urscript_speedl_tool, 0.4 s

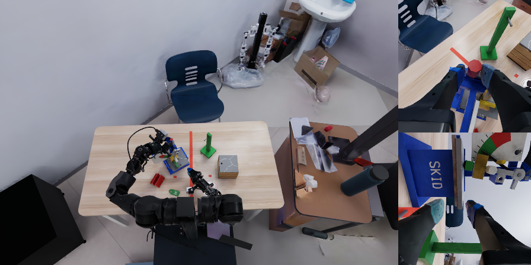R -65 1261 474, -68 2 73, 0 -100 3, 29. L -154 1092 582, 61 51 61, 71 -1 -70, 21. Camera 1368, 0 87 50, 100 0 0

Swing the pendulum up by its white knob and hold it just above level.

speedl(in_tool([-0.046, 0.130, -0.069, 0.46, -0.21, 0.63]), a=5) # right
rq_move(176) # right
speedl(in_tool([-0.002, 0.012, -0.088, 0.08, 0.10, -0.15]), a=5) # left
rq_move(178) # left
